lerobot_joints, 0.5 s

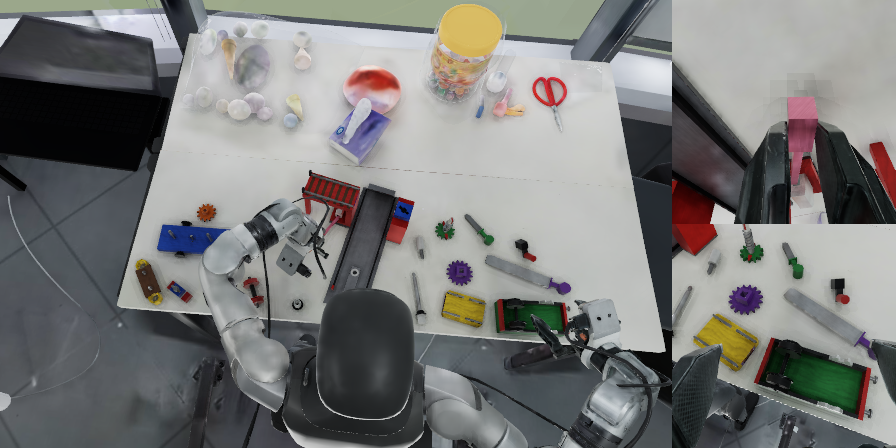R joints 40 -61 -74 -9 42 43 73, 166 -360 185, 73 31 -61, 38 -92 -1, 86. L joints -83 50 -75 13 69 -64 -25, 317 97 33, 23 -14 -96, 54 84 0, 14. Camera -41 37 993, 39 2 -92, 9 -100 2
{"right_j1.pos": 40.3, "right_j2.pos": -61.4, "right_j3.pos": -73.7, "right_j4.pos": -9.3, "right_j5.pos": 42.0, "right_j6.pos": 43.1, "right_j7.pos": 72.7, "right_grip.pos": 100, "left_j1.pos": -83.4, "left_j2.pos": 50.0, "left_j3.pos": -74.8, "left_j4.pos": 13.0, "left_j5.pos": 69.2, "left_j6.pos": -63.7, "left_j7.pos": -25.4, "left_grip.pos": 16}

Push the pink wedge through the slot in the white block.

{"right_j1.pos": 40.3, "right_j2.pos": -61.4, "right_j3.pos": -73.7, "right_j4.pos": -9.3, "right_j5.pos": 42.0, "right_j6.pos": 43.1, "right_j7.pos": 72.7, "right_grip.pos": 100, "left_j1.pos": -81.9, "left_j2.pos": 48.6, "left_j3.pos": -74.5, "left_j4.pos": 12.7, "left_j5.pos": 55.5, "left_j6.pos": -58.3, "left_j7.pos": -41.1, "left_grip.pos": 0}
